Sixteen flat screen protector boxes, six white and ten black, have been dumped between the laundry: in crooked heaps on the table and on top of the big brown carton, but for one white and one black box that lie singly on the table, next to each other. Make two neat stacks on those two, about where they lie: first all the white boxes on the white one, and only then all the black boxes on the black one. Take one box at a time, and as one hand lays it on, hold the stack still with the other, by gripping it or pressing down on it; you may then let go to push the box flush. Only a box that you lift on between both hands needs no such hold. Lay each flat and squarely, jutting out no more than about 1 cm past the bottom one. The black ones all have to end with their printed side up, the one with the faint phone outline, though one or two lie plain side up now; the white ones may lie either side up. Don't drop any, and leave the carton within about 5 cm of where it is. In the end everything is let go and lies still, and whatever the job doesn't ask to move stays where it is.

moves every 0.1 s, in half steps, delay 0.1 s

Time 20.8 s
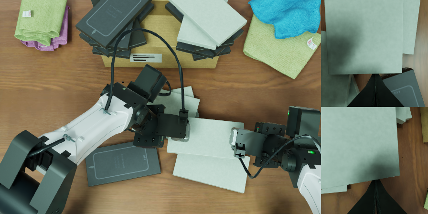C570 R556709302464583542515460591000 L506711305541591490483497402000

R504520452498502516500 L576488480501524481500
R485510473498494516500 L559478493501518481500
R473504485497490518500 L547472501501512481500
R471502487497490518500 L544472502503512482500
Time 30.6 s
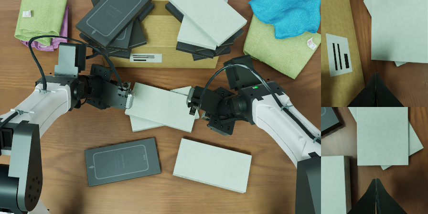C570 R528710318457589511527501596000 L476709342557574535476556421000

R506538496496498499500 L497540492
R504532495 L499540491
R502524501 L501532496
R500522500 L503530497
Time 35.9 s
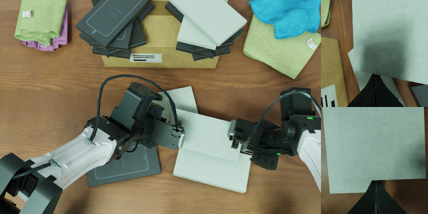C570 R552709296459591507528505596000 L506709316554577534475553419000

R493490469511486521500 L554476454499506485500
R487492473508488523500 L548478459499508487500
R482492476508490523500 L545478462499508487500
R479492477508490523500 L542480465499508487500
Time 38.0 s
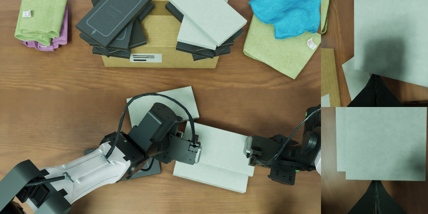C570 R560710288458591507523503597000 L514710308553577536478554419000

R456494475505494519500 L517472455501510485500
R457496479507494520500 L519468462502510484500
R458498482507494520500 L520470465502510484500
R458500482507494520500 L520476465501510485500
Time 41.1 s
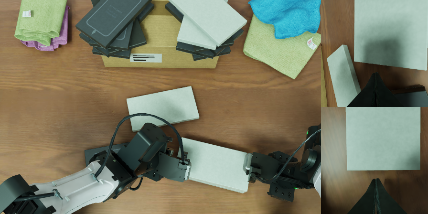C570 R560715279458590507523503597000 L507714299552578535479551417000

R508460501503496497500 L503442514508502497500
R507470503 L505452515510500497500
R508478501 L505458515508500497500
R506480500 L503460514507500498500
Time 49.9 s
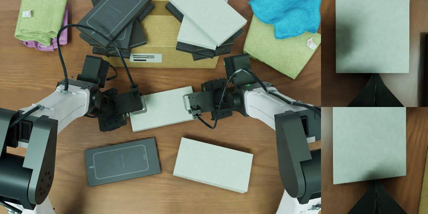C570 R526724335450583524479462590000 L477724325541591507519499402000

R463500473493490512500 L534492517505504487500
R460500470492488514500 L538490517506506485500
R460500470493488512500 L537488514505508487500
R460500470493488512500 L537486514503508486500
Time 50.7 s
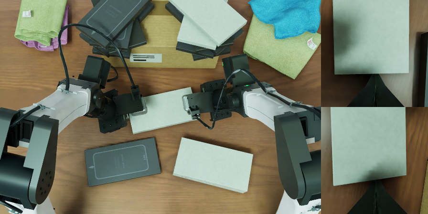C570 R526723333451584522479464591000 L477723323540591503520495402000

R487392489508498518500 L554380527520512482500
R501396470505502519500 L563378520521518480500
R505414459502504518500 L565390514519520479500
R513428445499506519500 L573400505516522481500
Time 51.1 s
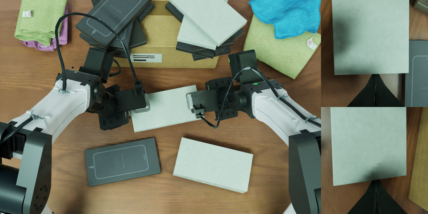C570 R529713330453585524481463591000 L480713322540592502516495402000

R517434440499508519500 L578406498517524479500
R524432438502510518500 L584404494517526479500
R524436438504512519500 L586408493517528479500
R527442435504514519500 L590412490515530478500
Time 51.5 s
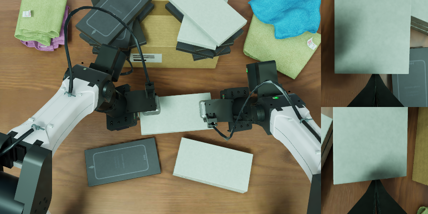C570 R537706321455585528490464593000 L487706318540592498508495400000

R529450432502514518500 L592418484513530477500
R509460454502508518500 L575430495513524477500
R509468454504506519500 L576444491511524476500
R515474444502508518500 L584454483508526479500
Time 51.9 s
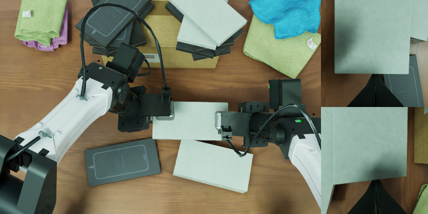C570 R544701312458585533500463593000 L495701314540592495498495400000

R525474430504510519500 L596462473503530480500
R523482436505510519500 L597474475503530480500
R516492442507508520500 L592488478503528480500
R509498450507504520500 L584492481503526480500
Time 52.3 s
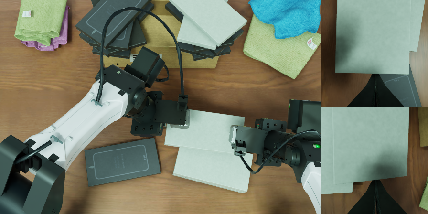C570 R553702301463585537512465593000 L504700310539591491486496401000

R498494461507500520500 L576488486503522480500
R489492472510494519500 L563490488502520479500
R482492480510492519500 L556492489501518481500
R478492485510492519500 L550494487498516482500
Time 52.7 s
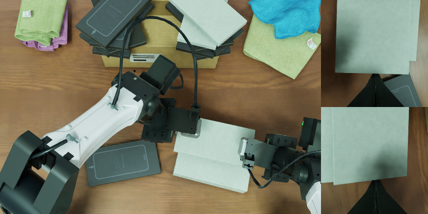C570 R558705295466585540518465592000 L510703307539591489479497402000

R476490489510492519500 L546496486498514482500
R478488491510492519500 L544496485498514482500
R477486493510490519500 L541496482496514483500
R475488492510490519500 L537502476493514484500
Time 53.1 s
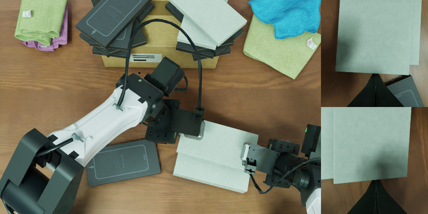C570 R560707292467585540521465591000 L512705306539591489477498403000

R474488494510490519500 L537504476492514486500
R474484496512490520500 L535502477493512484500
R472480500512490520500 L533496481495512485500
R469478503512490520500 L532492483495510485500
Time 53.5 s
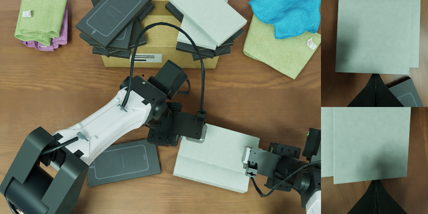C570 R561708291468586540521465591000 L513707305539591487475497403000

R469478503510488519500 L532490484495510485500
R469478503509490521500 L532490484495510485500
R471478504509490521500 L532490484495510485500
R469478503509490521500 L529490486495510485500
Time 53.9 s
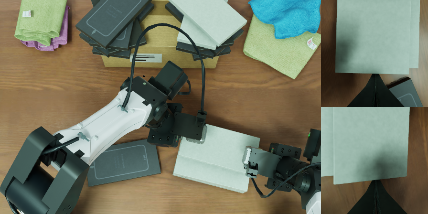C570 R561708291468585541522464591000 L513707305539591487474497403000

R468480505510488519500 L526488489495508485500
R468480505508490518500 L526486489495508485500
R467482502508490518500 L526486489495506485500
R467482502507490520500 L525486490497506486500
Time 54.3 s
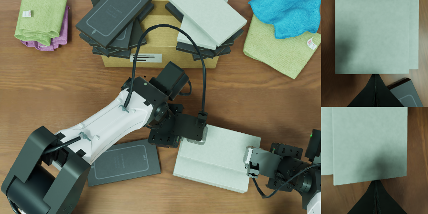C570 R561707291468585542522463591000 L513707304539591486473497404000

R467482502507490520500 L524486488494506487500
R467484502505490519500 L524486488494506487500
R465484502505490519500 L523486490494506487500
R458486486505488521500 L519480477497504486500
R451490472503488520500 L515474467499504485500
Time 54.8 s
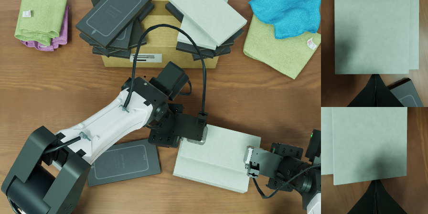C570 R561707291468585542522463590000 L513707304539591486473497404000

R450490474505488521500 L514470465499504485500
R453492478505488519500 L516462470500502483500
R457494479504490519500 L518464475503500482500
R457496479504490519500 L516470474502500484500
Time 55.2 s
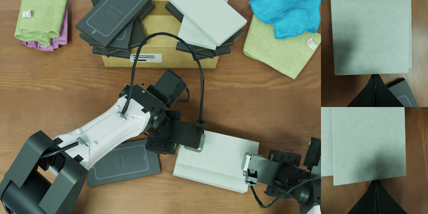C570 R560707287468584544521461590000 L512709300539591485472496404000

R459496480501490520500 L518472477499500485500
R460496482502492518500 L519472479499502485500
R461498485502492518500 L520474482500502483500
R461500485502492518500 L520474482502500484500
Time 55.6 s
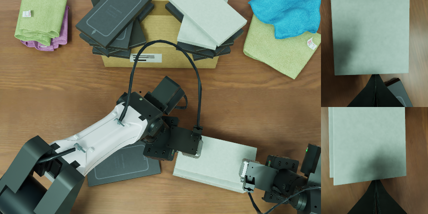C570 R558709284467584544520461590000 L510711297539591485472496404000

R465498486501492520500 L522472483502500484500
R465494491501492520500 L524466488499502485500
R465490495502492518500 L524464492500502483500
R467490496504492519500 L526462495500502483500
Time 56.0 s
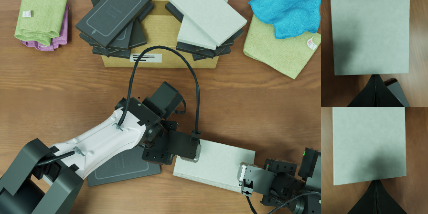C570 R558710283467584543520462590000 L510712296538591486473496404000

R467490496504492519500 L526462495500502483500
R467490496501492520500 L526462495500502483500
R467488498501492520500 L526462495500502483500
R467488498501492520500 L526462495500502483500
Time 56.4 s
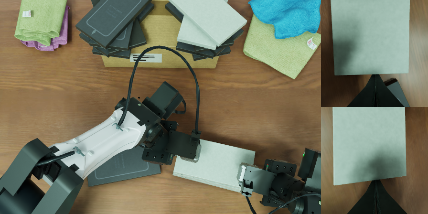C570 R558710283468584543520461590000 L510712296538591486473496404000

R467488498501492520500 L526462495500502483500
R468494500504492519500 L526472495499502485500
R469500503504492519500 L524482494497502486500
R468506500501492520500 L524486494497502486500
R468506500501492520500 L524490492496502488500
R467502498501492520500 L524490492496502488500
R467498498504492519500 L524490492496502488500
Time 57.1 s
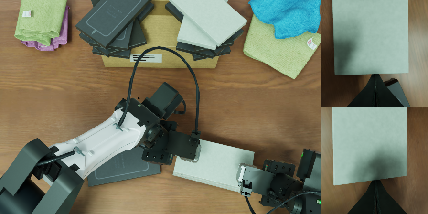C570 R558712283467584543520462590000 L510712296539591486473497404000

R489500500501498509500 L500500504499496497500
R511504500498504499500 L476508517502492507500
R518492503501504498500 L469500520502492505500
R523482507504502500500 L462492522504492501500
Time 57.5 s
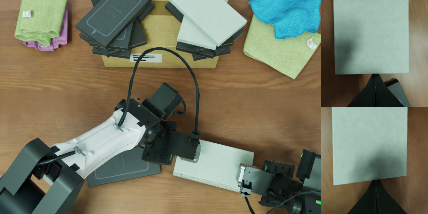C570 R558713283468584543521462590000 L510713296539591486473497404000

R523472507 L466476526506494500500
R520462510507496498500 L472460528509494499500
R516460513510496497500 L485448533512496496500
R511454511508496497500 L492444527510500495500
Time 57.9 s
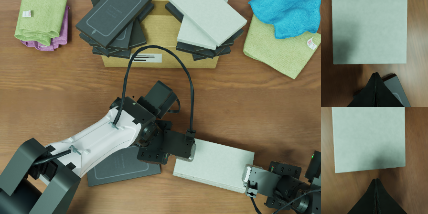C570 R561712282468585543522463590000 L506712296538591485474495404000

R508448507505496498500 L495442518508502497500
R506446507505496498500 L497446507505502498500
R505450508508496497500 L502450507505502498500
R505462508508498497500 L501458513508500497500
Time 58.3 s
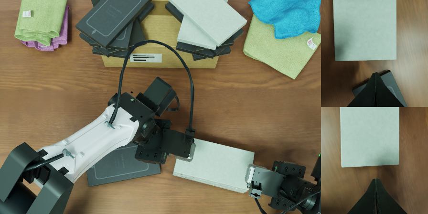C570 R561707280467585541520464591000 L506708294537591482473492404000

R506472511508500497500 L502466518510500495500
R506478511507500498500 L499470519510500495500
R506480511505500498500 L499472519511500498500
R506480511505500498500 L498472521511500498500
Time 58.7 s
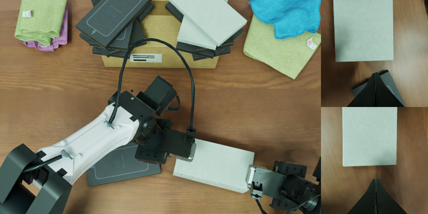C570 R561705280467585541519463591000 L506707294537591481472492404000

R506480511505502498500 L498472521511498498500
R505486508 L497476520510498497500
R503494503 L494488515506498500500
R501496503 L495498509
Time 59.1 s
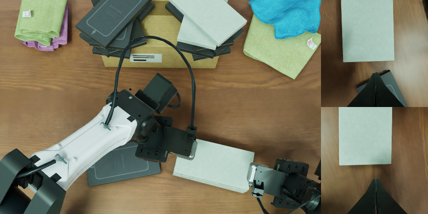C570 R562703281468585543519461590000 L507703295539591484471495404000

L493502506
L496502505
L497502503
hold
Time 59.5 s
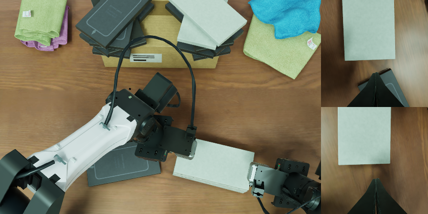C570 R562703282468584543519461590000 L506703296538591485471496404000

hold
hold
hold
R509488533504516512500 L511492498502500501500
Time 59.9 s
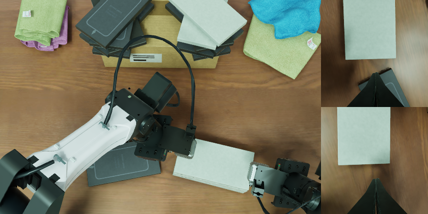C570 R562703282468584543520461590000 L506703296538591485472496404000

R516474564507534522500 L523486496
R521462600507556543514 L532480495501498503500
R520456615503572559505 L535482492
R517452622499580579500 L536484490499496504500
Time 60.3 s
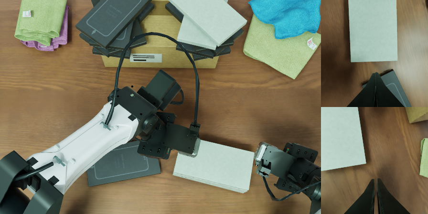C570 R566698294469578555538457582005 L509700297538592487471499404000

R514450625496584593500 L534490490499494504500
R509450626494580605509 L530500490499494504500
R506452622491574612509 L524506492497494503500
R501452618490566620511 L519512495497494503500
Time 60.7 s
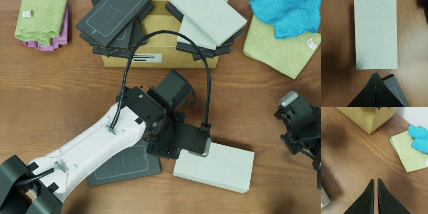C570 R572689317467560572580478555006 L513696296539592490472501404000

R498456615488558626506 L517516494497496503500
R493464607482548630509 L514518492496496505500
R491468602478538635507 L511518494496498505500
R485474595475528636510 L508516495497498503500
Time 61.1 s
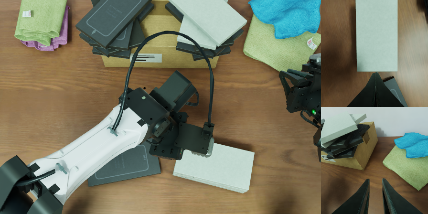C570 R574680338461537584591528530018 L515695296539592491473502404000

R481480587473518637507 L508516495
R473492575466508639509 L508516495
R472498566459498639507 L505514493494498504500
R465508557457490627508 L502510494
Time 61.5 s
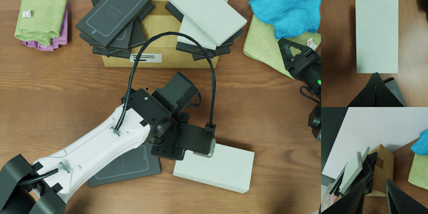C570 R573674356452509587552583521032 L516697296538592490474500404000

R461512551458486615506
R453516548464488583500
R452516548469490557500
R456510543482494530500
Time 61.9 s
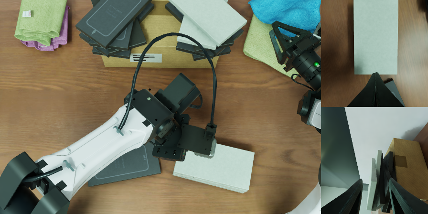C570 R568675363445498583511599509037 L516698296538592489474499403000

R463506539492498514500
R479508526495502507500
R493514519497506503500
R504516512497508501500
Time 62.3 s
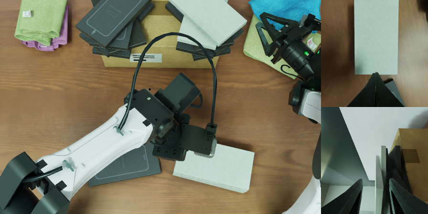C570 R561674368440496580501600505037 L516697296538592489474499403000

R505518510497508501500
R503516510498506499500
R503516510498506499500
R502512507
